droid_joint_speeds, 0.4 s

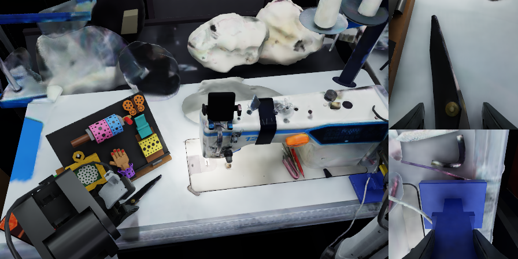R joints -45 99 74 -65 0 46, 219 -429 88, 0 -1 -100, -100 1 -1, 32. L joints 36 100 43 -40 49 99, 258 238 21, 37 -66 -66, -87 -49 1, 48. Camera -95 109 820, 58 -7 -81, -13 -99 0

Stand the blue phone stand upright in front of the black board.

[0.00, -0.07, 0.08, -0.10, 0.00, 0.00, 0.81, 0.08, -0.06, 0.04, -0.20, -0.01, 0.13, 0.51]
